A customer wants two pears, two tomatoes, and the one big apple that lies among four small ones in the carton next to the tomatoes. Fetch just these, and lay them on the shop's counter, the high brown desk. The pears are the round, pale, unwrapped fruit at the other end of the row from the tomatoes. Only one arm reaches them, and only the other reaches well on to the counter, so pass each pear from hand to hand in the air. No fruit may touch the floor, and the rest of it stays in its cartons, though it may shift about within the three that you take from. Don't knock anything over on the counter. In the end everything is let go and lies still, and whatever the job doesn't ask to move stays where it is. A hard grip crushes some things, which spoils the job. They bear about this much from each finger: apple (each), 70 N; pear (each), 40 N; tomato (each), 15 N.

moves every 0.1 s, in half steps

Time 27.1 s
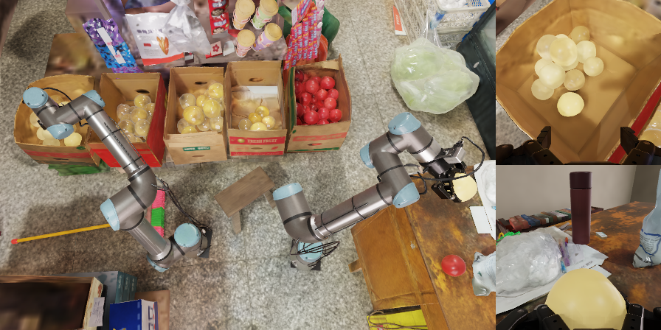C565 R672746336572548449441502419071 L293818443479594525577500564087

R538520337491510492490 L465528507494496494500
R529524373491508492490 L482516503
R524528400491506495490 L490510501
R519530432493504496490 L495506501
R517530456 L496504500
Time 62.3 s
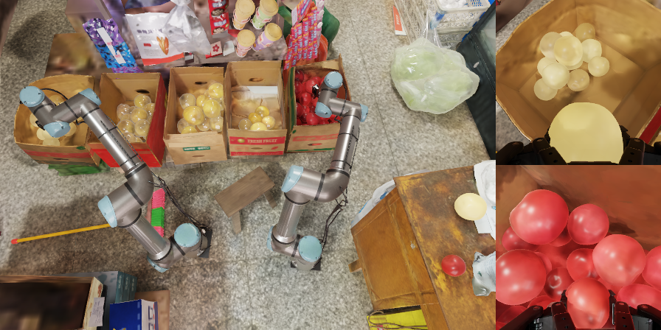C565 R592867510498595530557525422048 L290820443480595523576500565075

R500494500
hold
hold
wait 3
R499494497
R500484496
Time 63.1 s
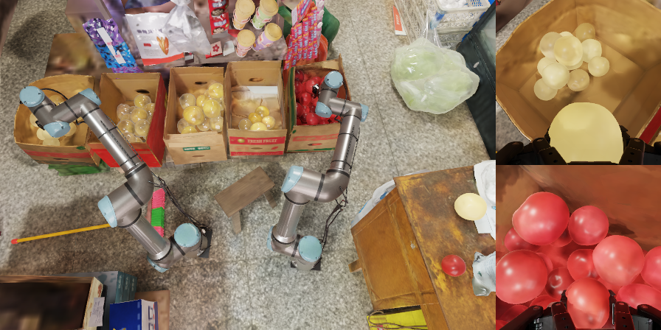C565 R592866510499595530557526422048 L290820443480595523576500565075

R501460487498496499500
R501438479499490497500
R499408469499472490500
R500388461499456483500
R498374452497430470500
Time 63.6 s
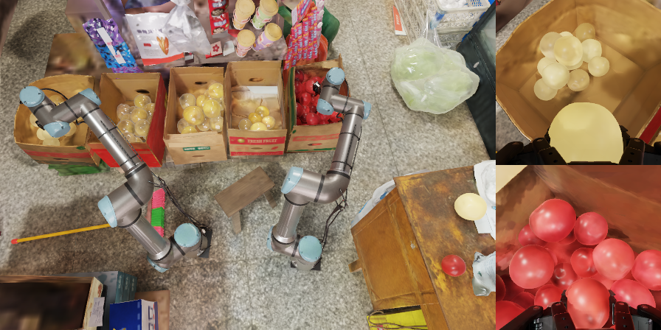C565 R592855507499596529565523428048 L290820443480595523576500565075

R497368447495408462500
R496380449494400459500
R493392449493400461500
R494416459493418468500
R494436466495434474500
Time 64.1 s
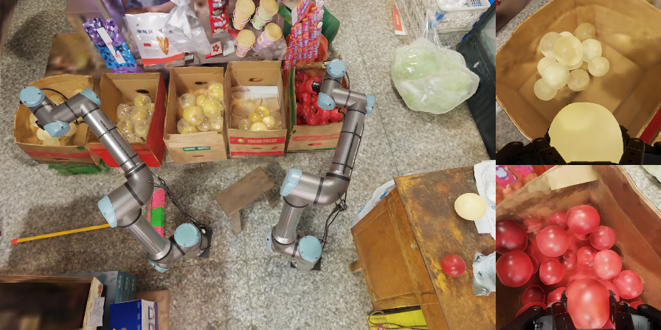C565 R592838500504596527594506466048 L290820443480595523576500565075

R495458476496458484500
R496474486497474489500
R498486492499486495500
R498494496499494497500
hold
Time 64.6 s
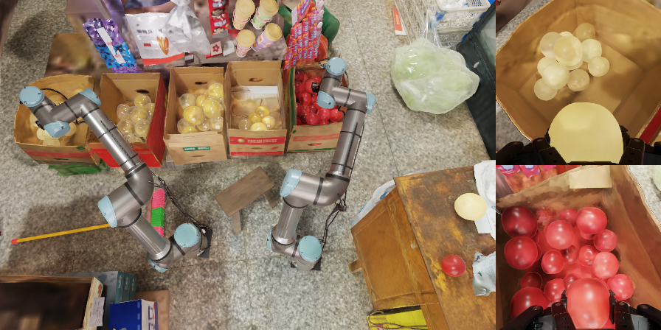C565 R591834497505596527598500480048 L290820443480595523576500565075

hold
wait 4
R500488496502500501500
R501476491503500499500
R500444477507500500500
R501414466511502497500
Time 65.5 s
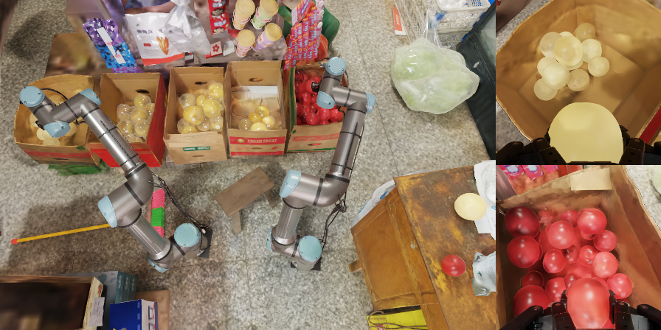C565 R591831496506596528598500480048 L290820443480595523576500565075

R511380442514510492500
R522354423517516487500
R543340400519530479500
R560334382521542473500
R578336367523554469500
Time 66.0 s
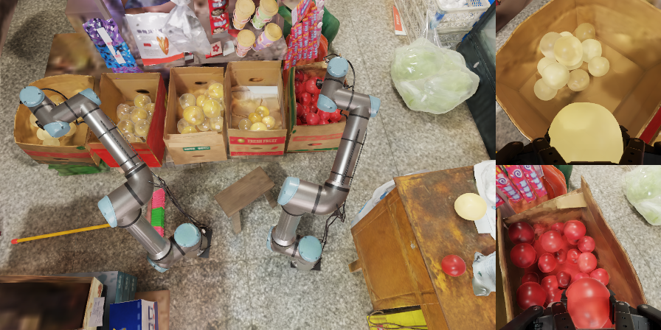C565 R595810484517592535595494469048 L290820443480595523576500565075

R589338357525564466500
R592344352525566466500
R591350349527568467500
R585350344529568466500
R582350337531568467500
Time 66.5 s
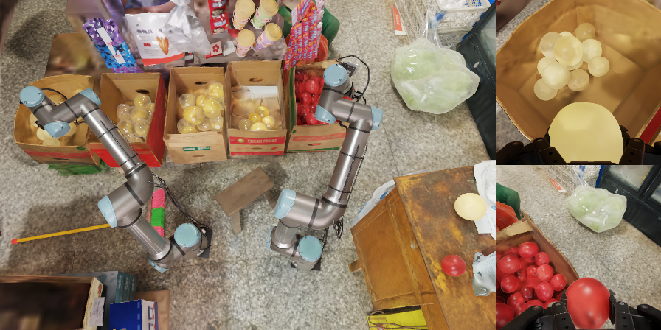C565 R608786462545582536577485438048 L290820443480595523576500565075

R575350330535566468500
R570350326537566469500
R565352320540564468500
R558354316540564468500
R557366309538566471500
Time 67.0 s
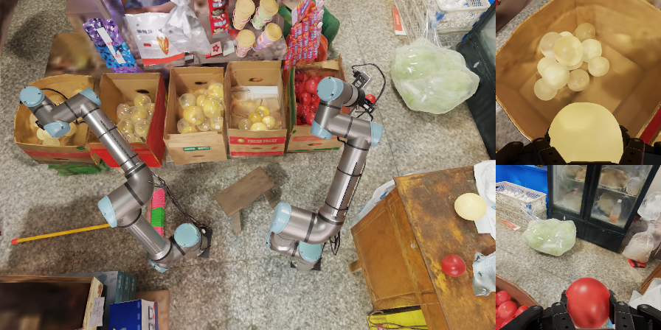C565 R618764435569565531549489414048 L290820443480595523576500565075

R558380304534570474500
R564406296527576479500
R569424292522584483500
R573444283514592485500
R575456279506598485500
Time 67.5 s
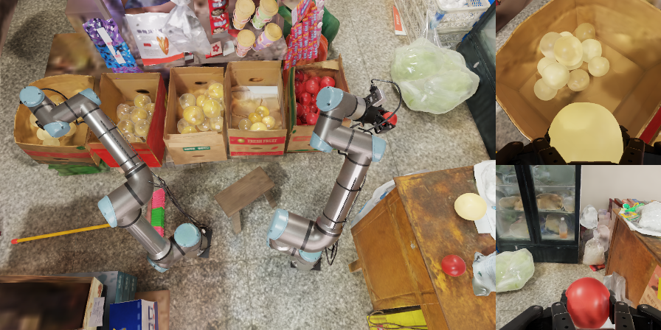C565 R628750405584554506509498400048 L290820443480595523576500565075

R570460274501598482500
R567462272497598477500
R567466277494594478500
R567468280493588480500
R573480283495582485500
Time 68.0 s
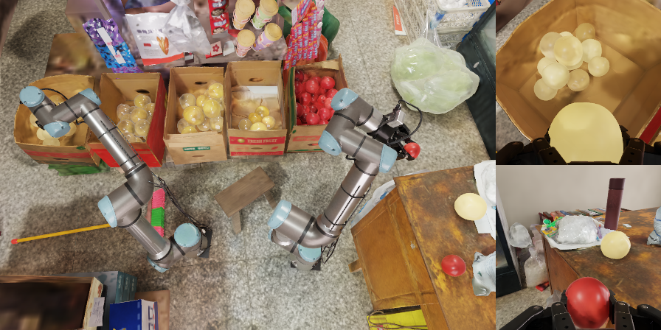C565 R639744370581546464459499409048 L290820443480595523576500565075

R574490284498576492500
R567502284500570496500
R561512287501566498500
R546520285500562500500
R531524282500562500500
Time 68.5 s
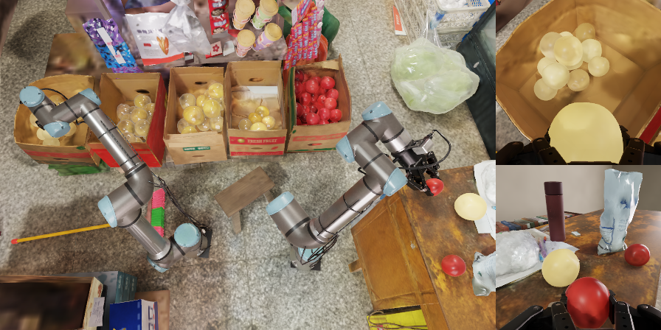C565 R649744338564543436429500429048 L290820443480595523576500565075

R515530298498554499500
R505534315498548499500
R499540353498536499500
R498542385498528499500
R500540421498518499500
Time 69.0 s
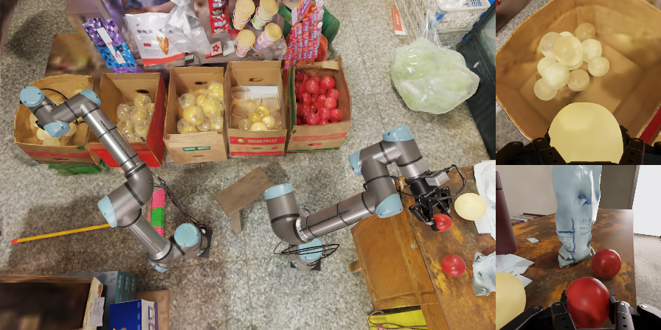C565 R650749312547543423415500448048 L290820443480595523576500565075

R503538448498510499500
R504528470
R505520484
R505512491500502500515
R505508496500502500515
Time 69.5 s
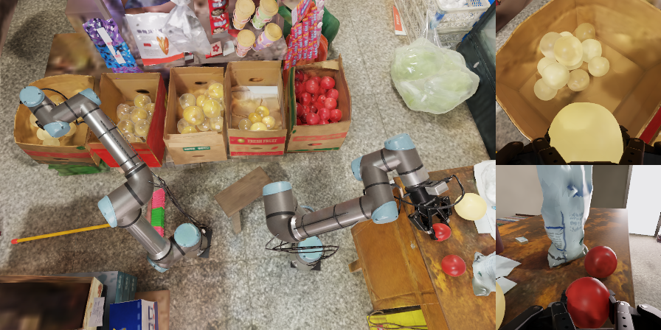C565 R650753307545542421413500450048 L290820443480595523576500565075

R504504498500500500515
R503504499500500500515
hold
hold
hold
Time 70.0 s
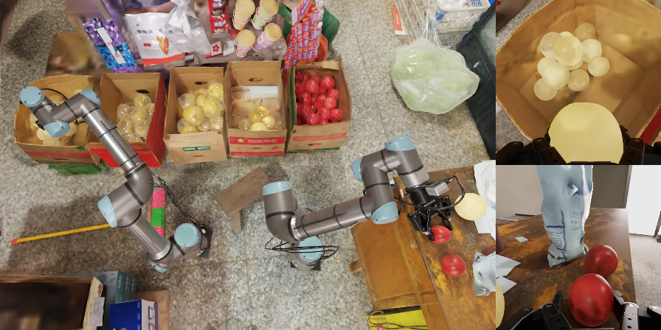C565 R651754307545542421413500451063 L290820443480595523576500565074

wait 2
R496494507 L508492498502502501490
R493490512 L518484497
R486478531502500501500 L544462489509506505490
R483470548501498503500 L569440481513508510490
R482462578501490503500 L605422471518514513490
R482456601499484502500 L634406463523518516490
